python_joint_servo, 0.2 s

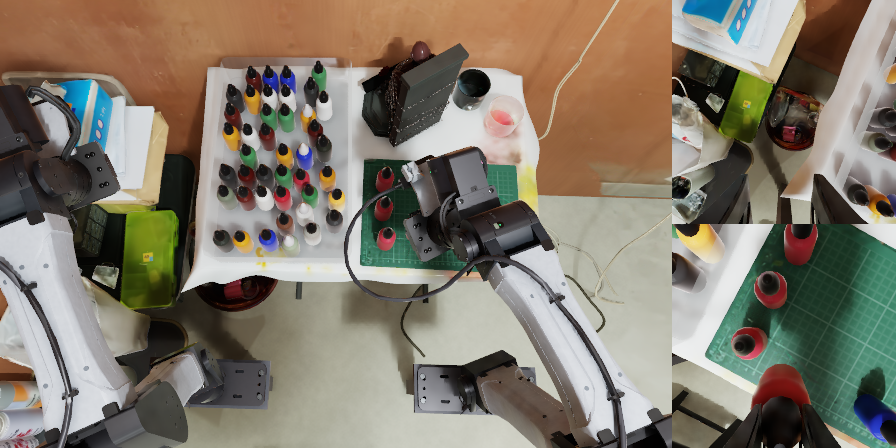R joints 22 69 59 -57 -3 -6, 246 -122 161, 34 20 -92, 47 -88 -2, 19. L joints 26 74 88 -74 0 1, 264 353 278, 44 20 -88, 42 -91 0, 31. Camera 4 7 897, 31 1 -95, 3 -100 0
right.servo_j([0.381, 1.197, 1.025, -1.001, -0.056, -0.097])
right.gripper.move(0.019)
left.servo_j([0.447, 1.300, 1.532, -1.297, 0.008, 0.009])
left.gripper.move(0.031)

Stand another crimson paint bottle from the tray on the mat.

right.servo_j([0.387, 1.192, 0.858, -0.824, -0.008, -0.017])
right.gripper.move(0.000)
left.gripper.move(0.030)
